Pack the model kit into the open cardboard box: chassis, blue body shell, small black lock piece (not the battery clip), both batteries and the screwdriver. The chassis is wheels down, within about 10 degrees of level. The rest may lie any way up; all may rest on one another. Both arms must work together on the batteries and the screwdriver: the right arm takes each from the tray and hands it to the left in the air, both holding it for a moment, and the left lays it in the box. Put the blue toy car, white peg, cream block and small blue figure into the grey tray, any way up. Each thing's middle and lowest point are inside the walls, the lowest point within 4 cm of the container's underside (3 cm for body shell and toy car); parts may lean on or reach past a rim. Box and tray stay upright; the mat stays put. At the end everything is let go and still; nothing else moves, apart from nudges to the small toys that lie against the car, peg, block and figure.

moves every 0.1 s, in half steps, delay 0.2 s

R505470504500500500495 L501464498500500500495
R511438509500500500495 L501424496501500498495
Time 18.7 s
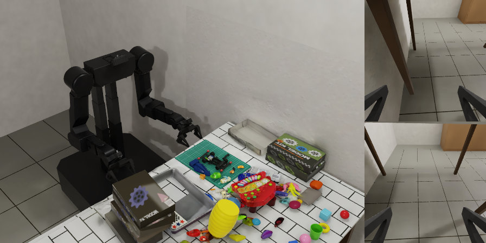C534 R433834607560534428424498435099e347833692 L521836684560538429423501436099e451833783

R521392510497496497490 L504374490494502495490
R525370511496492499490 L509344484492504493490
R526370512500482503490 L513340485494502492490
R522378514505472507490 L517342486494502492490
R515380505501472511490 L525354471495502493490
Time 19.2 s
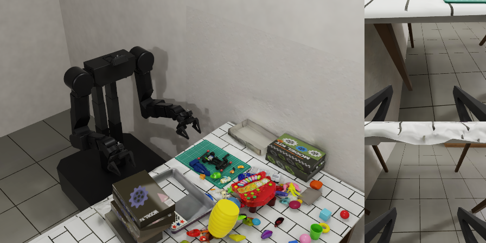C534 R436820610561543434427498432084e351832685 L519819683556544430422499437084e457832777

R516384506502474513490 L535358456495502493490
R525390511504472511490 L543378434497504495490
R529392512504472511490 L551398420498504496491
R531400513504472514490e498402340 L549436416504504501495
R537400516505472512490e453342301 L542454417506504502500
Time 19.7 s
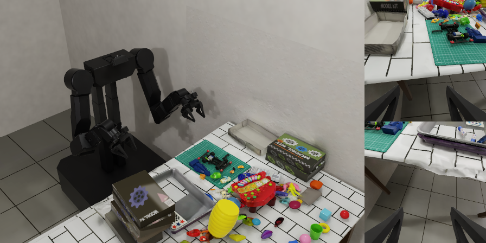C534 R441796614569558457448499415064e358824659 L526787674555542428421499439064e476827756

R515436505494480519490 L525480450
R509464502492490512490 L508498475
R517492517505492504490e499462470 L497508492
R512490510502494504490e493456468 L497508492e509496508
R504480495497496503490 L495508493e511496509
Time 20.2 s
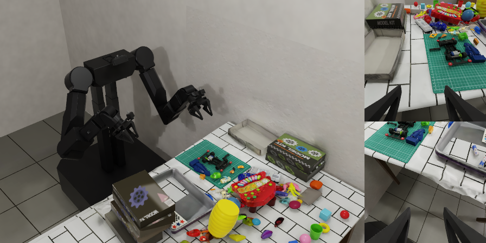C534 R447779617570566472464499407044e354801629 L533778662554543428420499440061e488819742

R506486502500496503490 L498506496
R509490502503496503492e494458474 L507502504
R509490502e488450468 L506502502
R498494487498502506500 L503500503
R500500494
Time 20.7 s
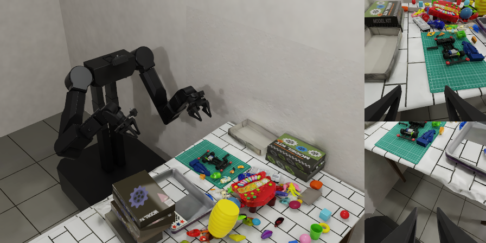C534 R449776620571567478470502405027e354794624 L532779661553544427419499441061e488819742

R504506498
R503504497
R503504497
R503504497
hold
hold
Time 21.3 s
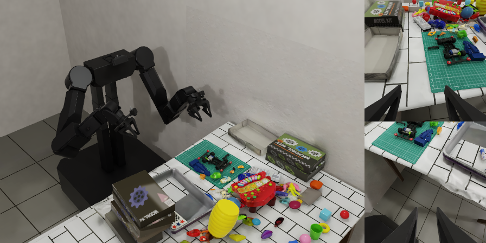C534 R448775618570568477469499405026e353789621 L532779661553544428420500441061e489819743

B504497499
B507493497
B511490495
B513487494
B515486494
B515486494
B515486494
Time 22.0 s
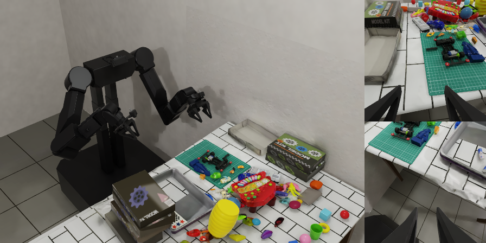C534 R448775615569568477468500405026e352789619 L532779658553544428419500441061e489819740

B515486494
B515486494
B515486494
B515486494
B515486494
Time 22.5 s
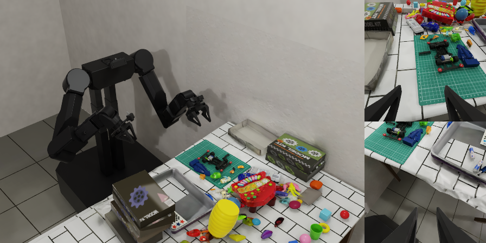C534 R446775608569568476467500406026e350789613 L530779649552544427418500442061e488819732

B515486494
B515486494
B515486494
B515486493
B515486493
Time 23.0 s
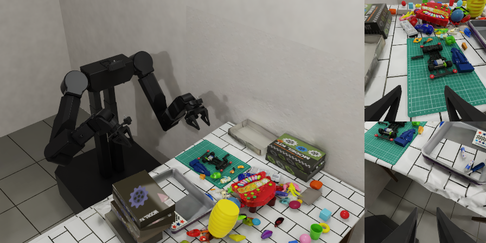C534 R443775601568568475465500406026e348789608 L529779642551544426418500443061e488819725

B515486494
B515486494
B515486494
B515486494
B515486494
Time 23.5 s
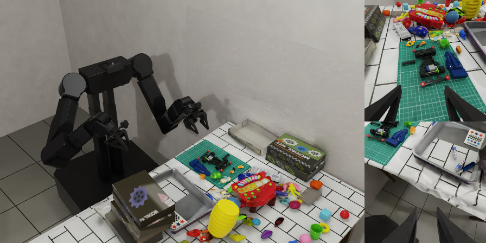C534 R441775594568568473464500407026e345789602 L527779633549544425417500445061e487819717

B515486494
B515486494
B515486494
B515486493
B515486493
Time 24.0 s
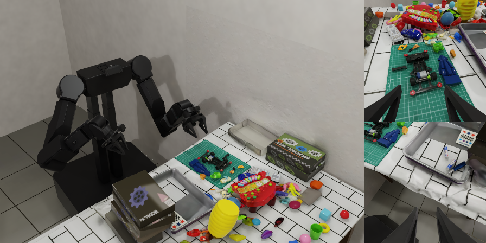C534 R438775587568568472462500407026e342789596 L525779624548544424416500446061e486819709

B515486493
B515486494
B515486494
B515486494
B515486494
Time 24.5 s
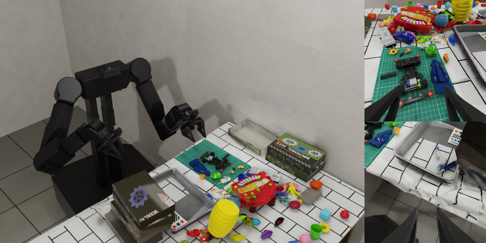C534 R435775580567568471461500408026e340789591 L522779616547544424415500447061e485819701

B515486494
B515486494
B515486494
B515486494
B515486494
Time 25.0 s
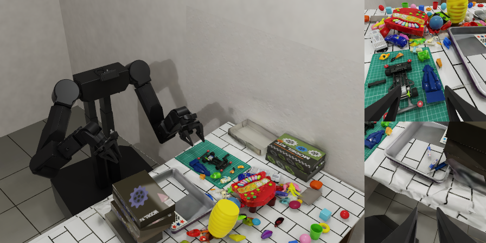C534 R432775573567568470460500409026e337789586 L520779608546544423414500449061e484819694

B515486494
B515486494
B515486494
B511489495
B508493497
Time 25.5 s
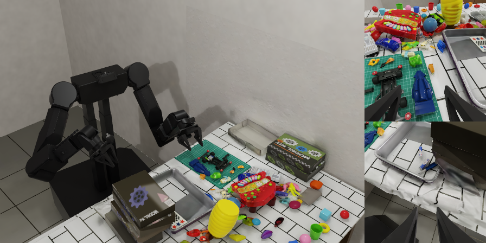C534 R429775567566568469458500409026e334789581 L518779601545544422413500450061e483819687

B504496499
hold
hold
hold
L513500509507494507500
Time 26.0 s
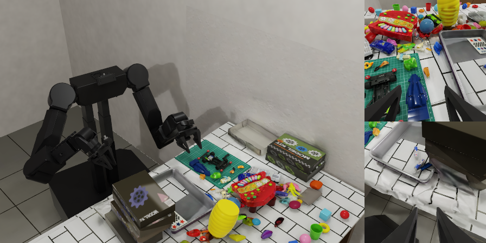C534 R428775563566568469458500409026e333789578 L516779596544544422413500451061e482819683

L524502518514490514500
L538492523519486518500
L549488528524482518500
L560488533524478518500
L574498547539480502500
L566500539536482507500e633288557
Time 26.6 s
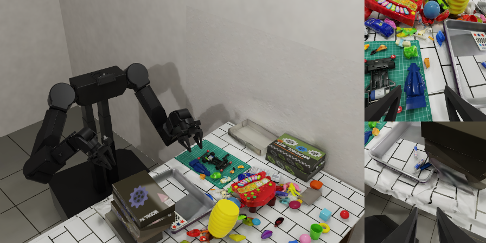C534 R427775563566568469457500410026e332789578 L518780599537563432418487444061e495807683

L550500526531484511500
L548508525530482513500
L553512526528480516500e527390503
L558520517525480512500
L555526511522480510500
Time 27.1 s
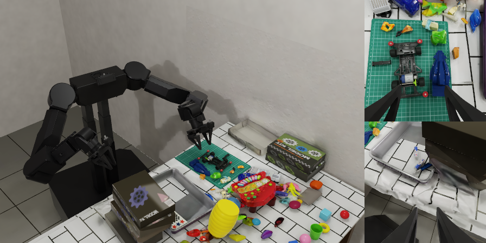C534 R428775563566568469458500409026e333789578 L528782607534583455426494433061e525767696

L535530502515486510500e503470485
L519526496508494503500
L517510490
L512518489
L507520490e500484493
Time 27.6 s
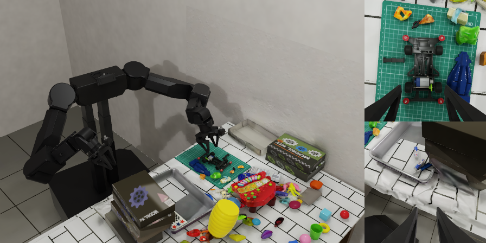C534 R428775563566568469458500409026e333789578 L537789610530592473435499424061e527755695

L504524493e502478494
L514512500
L516496494
L513502495
L511506495e501482498
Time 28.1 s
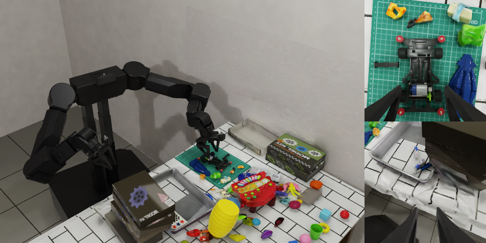C534 R428775563566568469458500409026e333789578 L538795608530592474434500425061e527754693

L510506499e503480499
L513492502
L512488501
L511490502
L511492502
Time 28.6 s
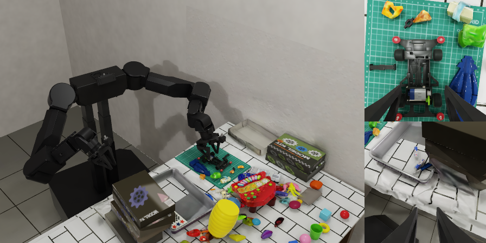C534 R428775563566568469458500409026e333789578 L538797607528592473434499425061e527752692

L510492499
L509492501
L509494501
L504498501
L503498502
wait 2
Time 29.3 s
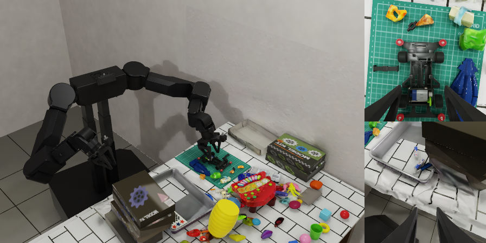C534 R428775563566568469458500409026e333789578 L539796607529592473435499424061e527751692

hold
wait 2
L510522492
L523546487
L521558490
L507562493504498508500
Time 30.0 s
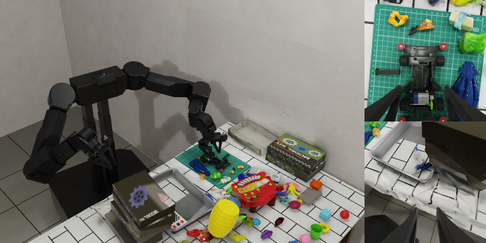C534 R428775563566568469458500409026e333789578 L542796606532590472434500425061e527752693

L492544487501502506500
L491530489
L489524495
L488522497
L487518494502502504495
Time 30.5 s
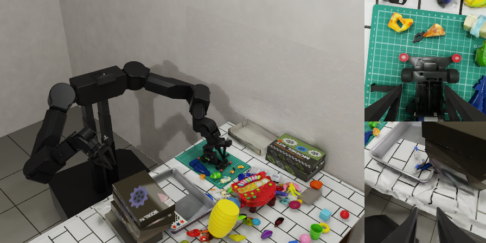C534 R428775563566568469458500409026e333789578 L546802605533590472435500424061e526755692

L486518496502502504495e497502491
L488514497502500504490
L496506499502500501490
L497504498501502498490
L498504499501500498490
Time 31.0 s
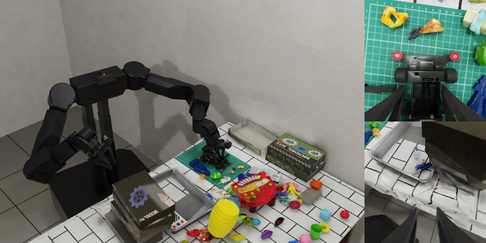C534 R428775563566568469458500409026e333789578 L545804604530591472435498424052e526756691

L499504502502500501490
L500500500502500501490
L503500499500500500495
L502502501500500500495
L502482501500500500495
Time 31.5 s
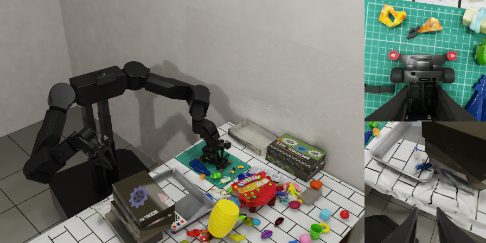C534 R428775563566568469458500409026e333789578 L544805604530591473435499424040e526756691

L502460501500500500505
L502440501
L503418495
L504436493495500497500
L502466497495502497500
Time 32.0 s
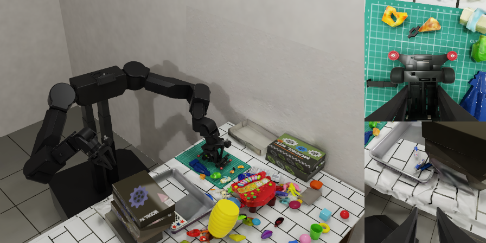C534 R428775563566568469458500409026e333789578 L544800604529592475435500424040e526753690

L497492501
L496492502
L498492503
L496492502
L501494503
L502494501
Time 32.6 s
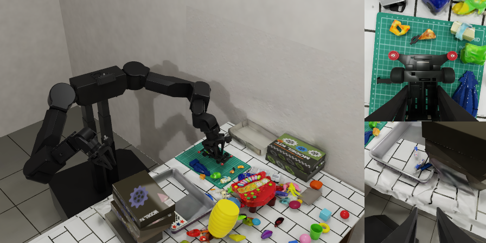C534 R428775563566568469458500409026e333789578 L544795603530592474435499424040e526750690

hold
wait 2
R529504496499500509505 L519490518
R559506491499500516505 L536480536500502500500
R562504493501498513500e556450463 L539476536
R562510490501498517500e551440462 L542478535497500501500
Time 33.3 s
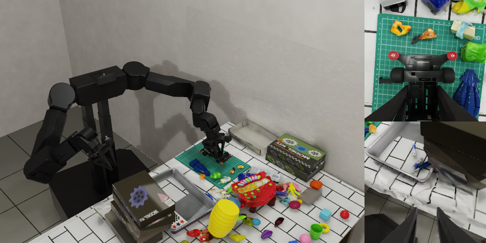C534 R429775562563571468457497410028e335787576 L545794605530592473433500426040e527749692

R562514486499500523500 L543482533
R571512480502502523500 L557486548497498501500e506478549
R556510492502500516500e553440475 L544490534e504478534
R553512489501500517500e552440479 L552488537501496496500
R560512485498500521500 L551496539499500497500
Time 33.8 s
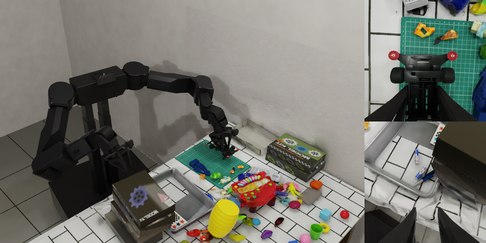C534 R445777561553579468459491409030e351773568 L554792615527592471431498428040e528747703

R576512484500502522500 L563500554500498500500
R558510493502500516500e562446493 L550502543
R551510488501502517500e558440496 L549504542502494501500
R559508480497502519500 L550502541500500500500
R576512484500502522500 L561500553
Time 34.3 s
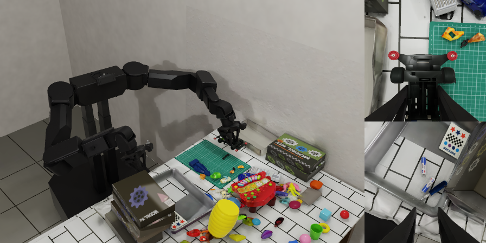C534 R459779559540586469462485409030e367760565 L564791624528591471429500430040e529744711

R555512493502502516500e567448511 L550500543499494502500
R547522483502504516500e559444513 L549500542
R549526470496502521500 L552500544499498502500
R562536472499504523500 L565500558499498502500
R544530488502504516500 L549500542499494502500
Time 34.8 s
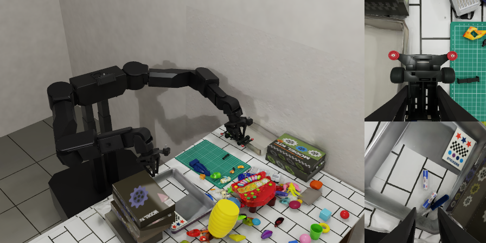C534 R472781557529590469464480409030e381749567 L573790632528591470427500432040e528743717

R521534483502504508500e535472516 L550502543499492502500
R509544475e519478508 L552502544499500502500
R501550462493504507500 L565502561
R500534478499504504500 L567518562497492501500
R501522498 L556532552497494501500
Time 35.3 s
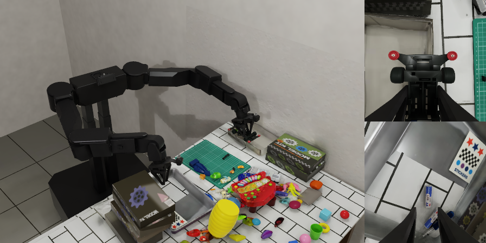C534 R482790552519593469466476409030e394743572 L584791642526592470424500435040e528742722

R506512506e509482504 L541544542
R504510505e508476506 L533540534502496504500
R501498496493500503500 L522536522
R504492498 L514534512
R504500505 L504536508
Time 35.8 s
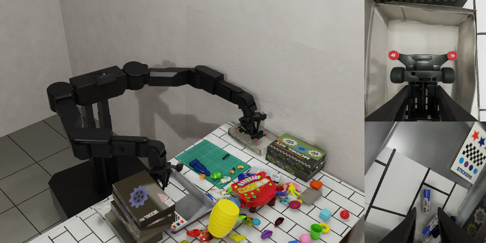C534 R481795551517594470466477409030e395742572 L593796651527591468424500435040e528743724

R502502504e507476504 L502532504
Re507470504 L502528501
R499496494 L500528500
L501528498
R501504506 L499528497501500503500
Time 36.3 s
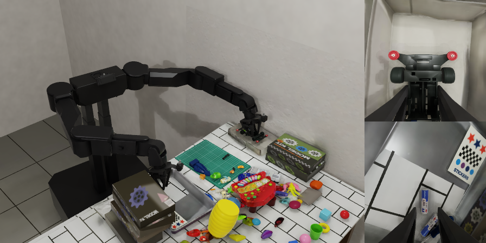C534 R482794550517593468466475409030e396738573 L595801654528591468425500434040e528745724

R499504502 L499524497
R499504502e503480502 L499520497
Re502480504 L499516497
R497492493 L499514494502500501514
L499514494502500501512
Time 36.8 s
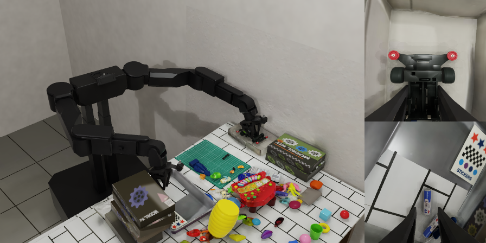C534 R482794551517593469466476409030e397737573 L596803654527591468425500434040e528745723

L498514496501500503509
L498512499
L501508503
L502504501
hold
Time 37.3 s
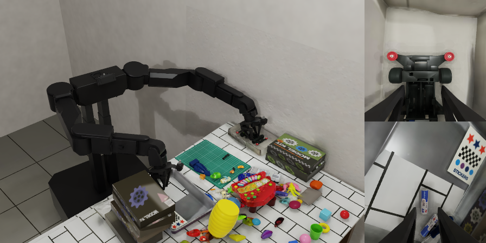C534 R482794550517593468466475409030e397736573 L595804653527591468425499434051e528746722

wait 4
R504524493 L500470500
R507548486 L500440500
R503548488 L502436497
R498546492504504505500 L495420482494502494500
R504532491 L481420482
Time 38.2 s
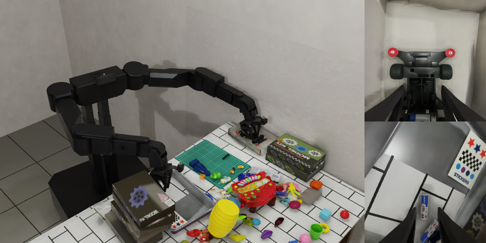C534 R483797549519593468466475409030e397737574 L595802654524592470425499434051e528745722

R505530489 L477408477496502495500
R502530494 L462424467493504496495
R499526494 L449446458493504496495
R502520494 L436458455495506497494
R502516497 L456462465495506497500
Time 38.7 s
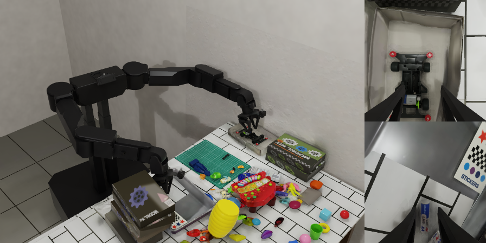C534 R483802547518593469465476409030e399740575 L589790649525592471426499433048e528741724

R498518499 L457464467496506495500
R500516500 L454464464495502497500
R500516500 L451464462493506496500
R500516500500500500495 L472468477493506496500
R500514500500500500495 L489470488495504497500
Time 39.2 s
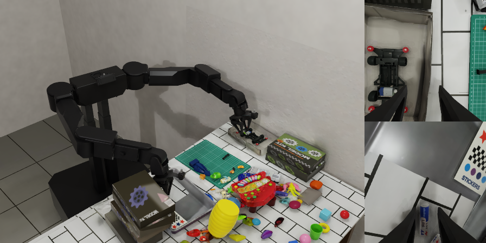C534 R484803547518593469465476409030e400741575 L578788642525593472426499433044e527741724

R497510501e505496503 L499472494
R498506499e503492502 L501472496495502497500
R497504498 L502472494495502497500
R498506499 L502472494495500497500
R498506499500500500495 L501480496
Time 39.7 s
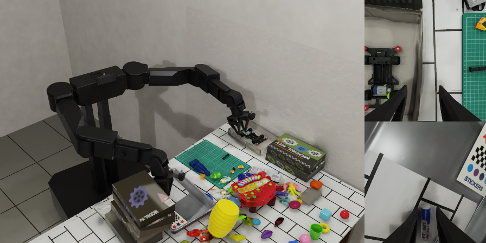C534 R484804547518593469465476409025e400740575 L576787641525593471425499434044e527741724

R497506501500502500495 L498490499
R496504499502502501490 L498496499
R497504501502500501490 L498496499
R498502499500500500492
R497502498500500500494
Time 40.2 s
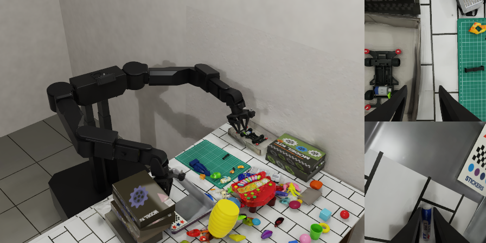C534 R484804547518593468465476409015e400740575 L576784640526592469425499434044e527740724

R498502499500500500495
R498502499499500502495
R497484501499500502505
R496468502
R498464503
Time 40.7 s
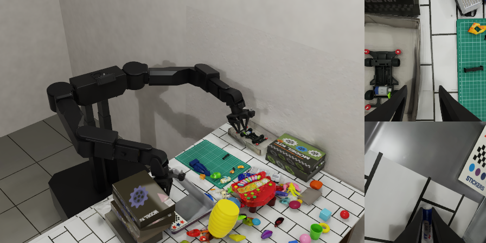C534 R484805547518593468465476409012e400740575 L575784640526592469424499435044e527740724

R503456507
R503456509
R502458508
R498462503
R499464502
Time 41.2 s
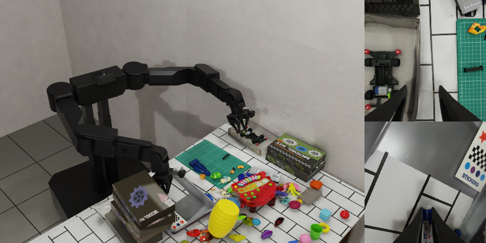C534 R484801548516593468466475409012e400738575 L575784640526592469424499435044e527740724

R501464503
R501462503
R501464503 Le500486500
R500470500e493472500 Le498486499
R500476500e493476500 L499506504
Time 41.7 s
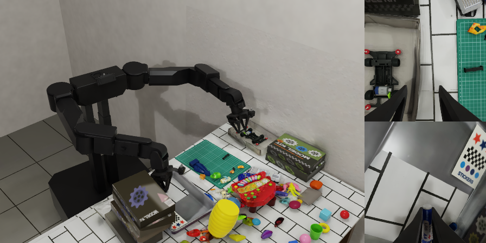C534 R483797549516593468466475409012e400736575 L575783639526591468424499435044e527740724

R498476496 L503514507
R500482500 L501508506
R500484500 L501510506
R499484497 L502506504
R499488497
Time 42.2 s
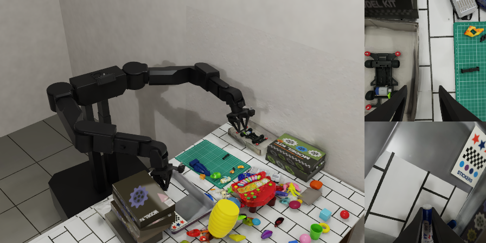C534 R483796550517594469466476409012e399733575 L575782639526591468424499435044e527739724

R500494500
hold
hold
R508486513507502493500 L479500488490500508500
R515474524513502487500 L460498478482502517500
R517472528522504481500 L443498474477504520500
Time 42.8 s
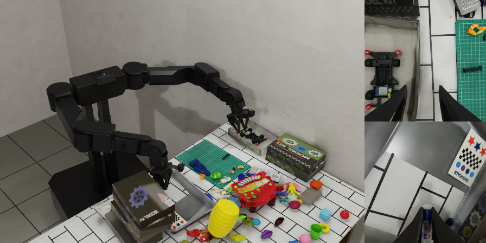C534 R483794550518593469465476409012e398732575 L575783639525591467425497434044e527739724

R514476526526506476500 L434496465473504523500
R510482521528506476500 L430496465474506524500
R507492526531506475500 L428494464472506524500
R507498529531506475500 L430492465472504524500
R507496533531504475500 L432496469474504524500
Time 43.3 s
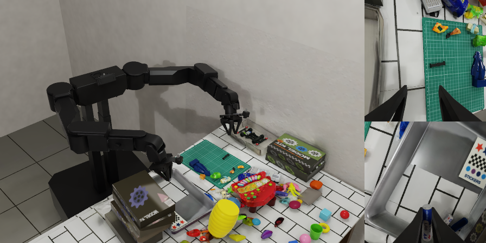C534 R487786555535593486459502409012e393733572 L561783631505585447428466439044e527741728

R507492529531506475500 L431494466472506524500
R508492532531504475500 L429494466472506524500
R509492530530504477500 L434496470473504523500e495544511
R506494531530506477500 L430494468472504524500e496554507
R509492530531506475500 L424496463469506528500
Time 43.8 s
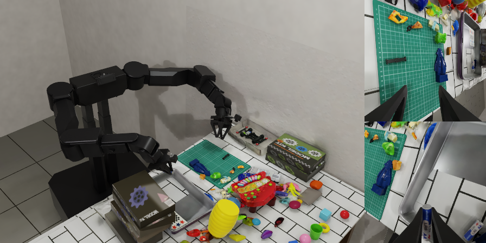C534 R489781562555583507459535416012e385742568 L545782623486568428439437453044e526746731

R508494532531504475500 L420492458472508524500
R510496528531506475500 L420492458472508524500
R510494528531506475500e487572505 L420494458471508526500e490584486
R512494529530506477500e490574508 L420500461472508527500e481612482
R515494532531506475500 L415496458468506529500
